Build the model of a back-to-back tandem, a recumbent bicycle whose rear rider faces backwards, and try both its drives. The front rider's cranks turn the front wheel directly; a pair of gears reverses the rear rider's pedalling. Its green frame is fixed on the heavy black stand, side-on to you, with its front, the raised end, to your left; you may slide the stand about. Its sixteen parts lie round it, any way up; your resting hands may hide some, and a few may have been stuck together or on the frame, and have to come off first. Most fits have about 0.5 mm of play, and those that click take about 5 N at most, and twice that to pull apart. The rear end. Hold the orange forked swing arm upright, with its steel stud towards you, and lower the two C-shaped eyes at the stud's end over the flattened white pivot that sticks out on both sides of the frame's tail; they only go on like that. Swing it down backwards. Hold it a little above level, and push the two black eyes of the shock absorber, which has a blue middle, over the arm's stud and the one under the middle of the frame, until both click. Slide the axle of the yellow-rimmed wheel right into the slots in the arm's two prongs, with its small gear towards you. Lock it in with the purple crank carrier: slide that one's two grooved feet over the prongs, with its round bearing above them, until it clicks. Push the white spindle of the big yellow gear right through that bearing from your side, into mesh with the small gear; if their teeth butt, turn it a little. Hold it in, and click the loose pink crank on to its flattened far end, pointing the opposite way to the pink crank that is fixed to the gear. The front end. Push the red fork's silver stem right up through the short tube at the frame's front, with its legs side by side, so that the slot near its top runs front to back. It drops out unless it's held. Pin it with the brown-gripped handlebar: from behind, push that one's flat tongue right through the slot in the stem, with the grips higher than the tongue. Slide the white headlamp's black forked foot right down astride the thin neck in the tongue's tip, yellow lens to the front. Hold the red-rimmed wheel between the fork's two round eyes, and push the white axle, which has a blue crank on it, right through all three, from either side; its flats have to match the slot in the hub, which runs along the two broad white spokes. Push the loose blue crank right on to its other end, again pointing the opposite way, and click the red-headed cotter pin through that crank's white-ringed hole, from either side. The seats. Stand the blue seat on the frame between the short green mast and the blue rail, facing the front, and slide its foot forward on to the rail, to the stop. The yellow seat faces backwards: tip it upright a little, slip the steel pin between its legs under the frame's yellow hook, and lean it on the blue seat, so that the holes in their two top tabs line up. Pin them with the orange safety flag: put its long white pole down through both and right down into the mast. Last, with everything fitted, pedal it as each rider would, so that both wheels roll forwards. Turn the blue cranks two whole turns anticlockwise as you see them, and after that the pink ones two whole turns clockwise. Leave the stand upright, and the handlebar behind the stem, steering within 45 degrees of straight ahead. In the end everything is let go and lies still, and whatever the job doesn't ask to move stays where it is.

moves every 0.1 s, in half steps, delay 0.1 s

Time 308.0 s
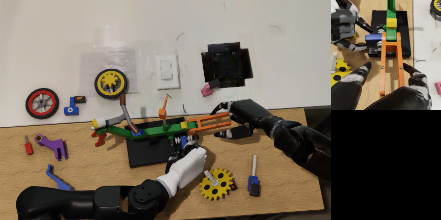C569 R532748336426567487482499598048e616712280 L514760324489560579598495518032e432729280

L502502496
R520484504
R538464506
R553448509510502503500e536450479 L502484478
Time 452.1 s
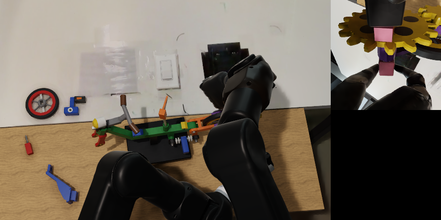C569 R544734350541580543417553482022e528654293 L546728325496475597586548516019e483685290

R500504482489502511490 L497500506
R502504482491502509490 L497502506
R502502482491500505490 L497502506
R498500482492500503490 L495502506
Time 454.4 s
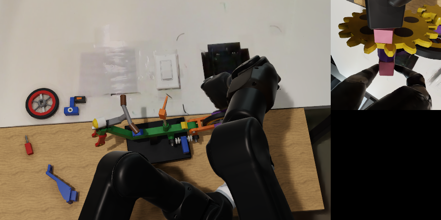C569 R544734350539581544416550482022e529653293 L546728325496475597586548516018e483685290

R505506468488502501490 L497500508
R507508467488502501490 L497500510
R507508467488502501490 L495498510
R509508465488502501490 L495498510
R510508463488504501490 L495498512
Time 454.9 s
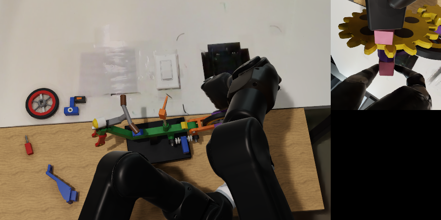C569 R544734350538581545415550481022e529653293 L546728325496475597586548516018e483684290

R512508463486504501490 L493498511
R511508465486504499490 L493500511
R509506465486504499490 L493500511
R509504465486504499490 L493498511
R509504465486504499490 L493498513
R507504465486504501490 L493498513
R507506465486504501490 L493498513
R507506465486504499490 L493498513
R505506464486504499490 L493498513
R507506465486504499490 L493498513
R507506465486504501490 L493498513
R507506465486504501490 L493498513
R507506465486504499490 L493498513
R505506464486504499490 L493498513
R507506465486504501490 L493498513
R507506465486504501490e506490499 L493498513
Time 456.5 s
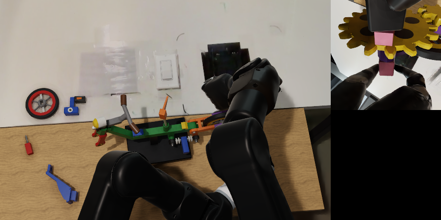C569 R544734350538581545415550482022e529653292 L546728325497476597586548515018e483684291

R507506465486504501490 L493498513
R505506464486504501490 L493498513
R507506465486504499490 L493498513
R507506465486502499490 L493498513
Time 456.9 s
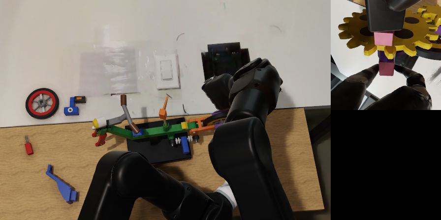C569 R544734350538581545415550482022e530652293 L546728325497476597586548515018e483684291

R507506465486502499490 L493498513
R507506465486504499490 L493498513
R506504476486504499490 L495500512
R505504486486504499490 L495498510
R503506494486502501490 L495498508
R500506502490500501490 L497500506
R499506506492500501490 L498500504
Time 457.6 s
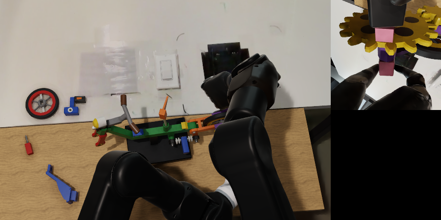C569 R544734350539582541416550480022e531654293 L546727325496475597586548516018e483684291

R501506510 L498500502
R501504508
R499502512 L500500498
R499502514
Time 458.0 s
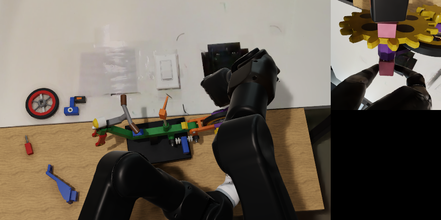C569 R544735351539584538415549480022e532655295 L546727326495475597586548517018e483684290

R499502514
R501504510 L500500498
R502506504
R502506502
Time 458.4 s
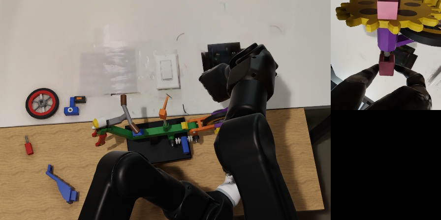C569 R543734354538583540415549480022e533657296 L546728326495475597586548517018e483684290

R502504502
R502504502
R502504500
R502504498
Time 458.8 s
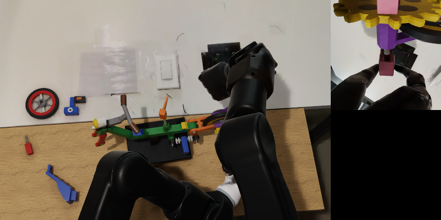C569 R542734355538583540415549480022e533657296 L545727326495475597586548517018e483684290

R504504496
R504504496
R504504498
R502504498
hold
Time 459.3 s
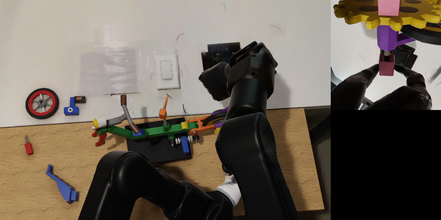C569 R543735354538584539415549479022e533658296 L545727326495475597586548517018e483684290

hold
hold
R500498500502496500490
R498498500502490500490
R498498498502490500490
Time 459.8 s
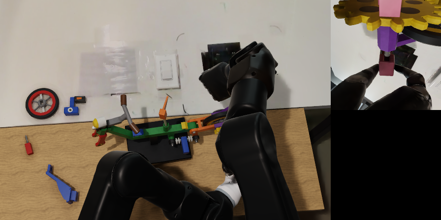C569 R543735354538584540416549478022e533658296 L545727326495475597586548517018e483684290

R500500498504490500490
R500498498502494500490
R500496500
R498496502
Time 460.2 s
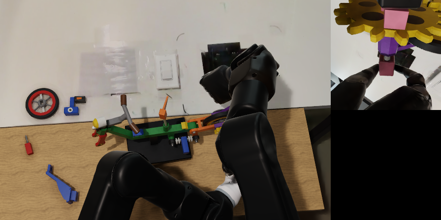C569 R543736354536583542417549474022e533658296 L545727326495475597586548517018e483684290

hold
hold
R500496500
hold
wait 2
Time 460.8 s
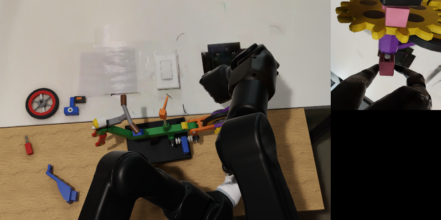C569 R543735354536583542417549474022e533657296 L545727326495475597586548517018e483684290

hold
R502502498
R504504498498502498490
R505502494
R503502490
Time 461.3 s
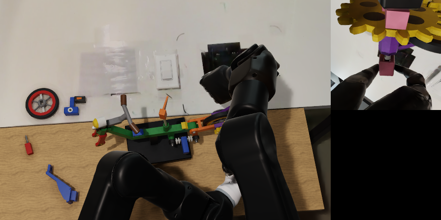C569 R543735354536583542417549474022e533657296 L545727326495475597586548517018e483684290

R501502490
R501502490
R501502492
R500500496
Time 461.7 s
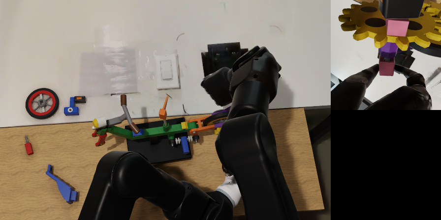C569 R544735352536584541417549474022e533656296 L545728326495475597586548517018e483684290

hold
hold
hold
R501502494
R501500490
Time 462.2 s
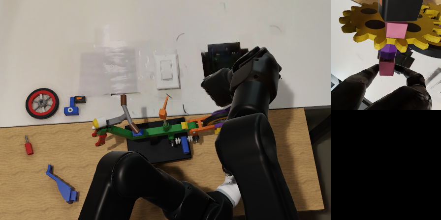C569 R544735351536584541417549474022e533656295 L545728326495475597586548517017e483684290

R501500488 L498500500
R501500484
R502500482 L498498504
R502500480 L498498504
